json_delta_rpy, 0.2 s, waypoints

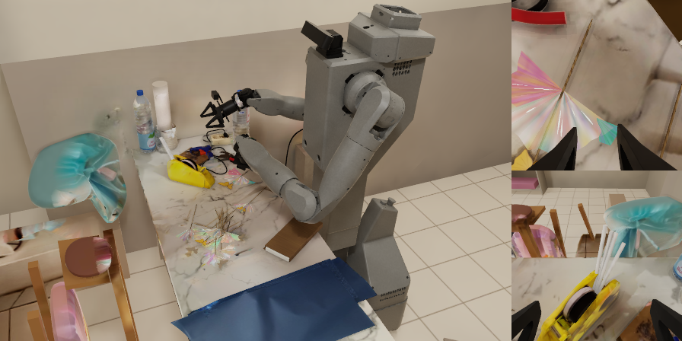R 450 -412 276, 93 -2 -37, -1 -100 1, 89. L 301 -273 75, -26 -39 -88, -82 57 -1, 33. Camera 896 1432 1300, -29 -77 -56, -94 35 0

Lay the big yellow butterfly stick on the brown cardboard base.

{"right": {"position": {"x": 0.1, "y": 0.5, "z": -0.3}, "rotation": {"roll": 0.9, "pitch": -0.1, "yaw": 0.3}}, "left": {"position": {"x": -15.4, "y": -70.0, "z": -33.1}, "rotation": {"roll": 13.3, "pitch": -8.8, "yaw": -14.4}}}
